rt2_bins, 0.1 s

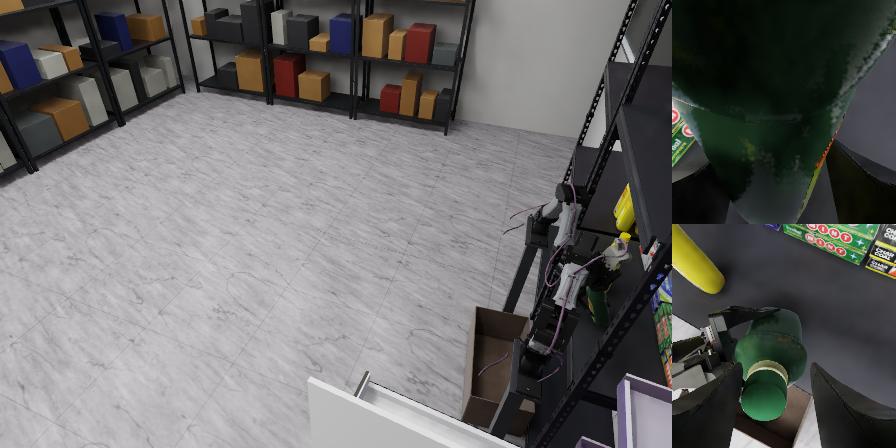R 146 -159 252, 75 48 -46, 49 -87 -13, 50. L 201 -102 84, 69 -71 -10, -66 -57 -49, 62. Camera -277 -1420 1267, -31 73 -61, 92 39 0

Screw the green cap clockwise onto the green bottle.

0 129 129 128 131 127 128 108 128 128 128 128 128 127 183
